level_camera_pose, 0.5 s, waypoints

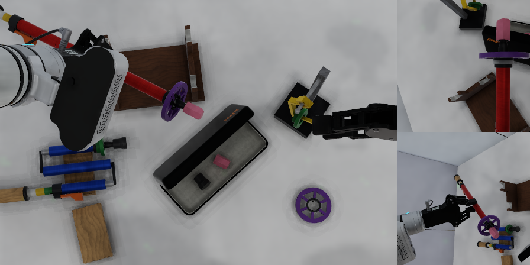R 135 626 172, -87 49 6, 49 86 9, 24. L -116 737 279, 32 88 36, -37 47 -80, 15. Camera 924, 0 97 26, 100 0 0
R534657293413549506549586509024 L471684320532588536463547420015

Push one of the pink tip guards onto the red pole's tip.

R542655294414549512550586508024 L479687329514585550484552416000
